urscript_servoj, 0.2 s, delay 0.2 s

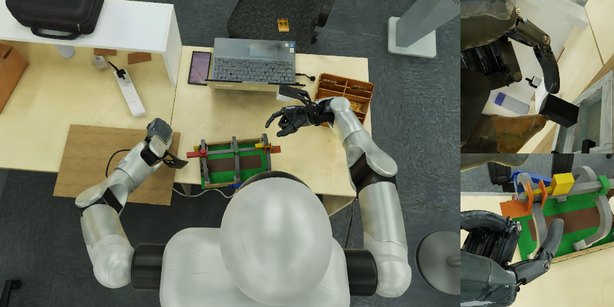R joints -77 -12 74 -30 -62 54 25, 444 -84 233, -68 71 -21, 67 47 -58, 56, tips 24 99 131, 18 161 138, 2 107 74, -19 110 78, -39 109 74. L joints -48 30 -62 -65 -71 -21 9, 476 335 46, 20 58 -79, -94 33 0, 25, tips 55 -113 114, 57 -145 129, 28 -105 67, 7 -114 72, -12 -119 68. Camera -21 46 1323, 33 1 -94, 3 -100 0
servoj([-1.3392, -0.2097, 1.2954, -0.5263, -1.0761, 0.9446, 0.4432]) # right
rq_move(99) # right
set_thumb([0.024, 0.099, 0.131]) # right
set_index([0.018, 0.161, 0.138]) # right
set_middle([0.002, 0.107, 0.074]) # right
set_ring([-0.019, 0.110, 0.078]) # right
set_little([-0.039, 0.109, 0.074]) # right
servoj([-0.8348, 0.5229, -1.0870, -1.1282, -1.2310, -0.3620, 0.1613]) # left
rq_move(188) # left
set_thumb([0.055, -0.113, 0.114]) # left
set_index([0.057, -0.145, 0.129]) # left
set_middle([0.028, -0.105, 0.067]) # left
set_ring([0.007, -0.114, 0.072]) # left
set_little([-0.012, -0.119, 0.068]) # left

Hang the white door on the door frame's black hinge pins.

rq_move(89) # right
set_thumb([0.024, 0.100, 0.130]) # right
set_index([0.018, 0.160, 0.138]) # right
servoj([-0.8506, 0.5272, -1.1112, -1.1230, -1.2123, -0.3560, 0.1737]) # left
rq_move(173) # left
set_index([0.057, -0.144, 0.129]) # left
